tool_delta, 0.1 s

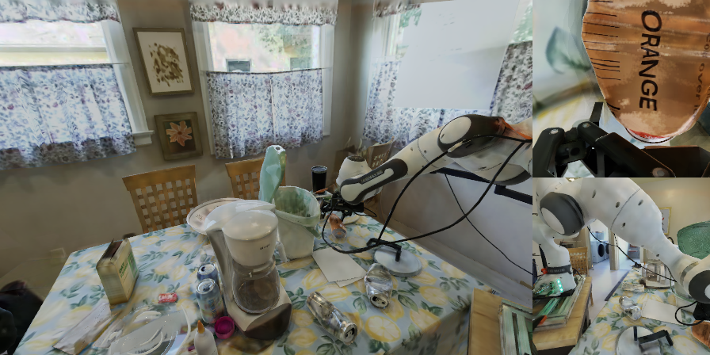R 281 616 966, -18 96 23, -98 -20 7, 87. Camera 639, -2 36 93, 100 6 0

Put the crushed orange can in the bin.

R505498499500501497501
